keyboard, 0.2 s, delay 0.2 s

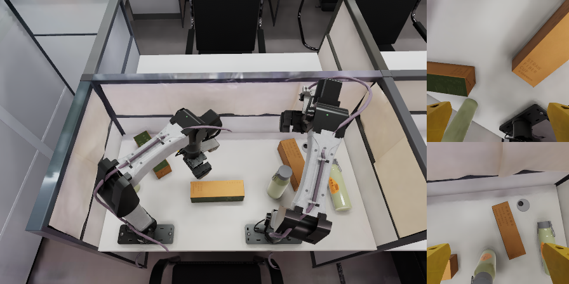R 268 669 460, 7 85 53, 99 -2 -10, 94. L -92 799 399, -12 99 7, 61 13 -78, 94. Camera 992, -2 86 51, 100 2 0

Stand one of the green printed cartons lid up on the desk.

R> d1 s1 L> d16 f14 s9 k2 e4 j2
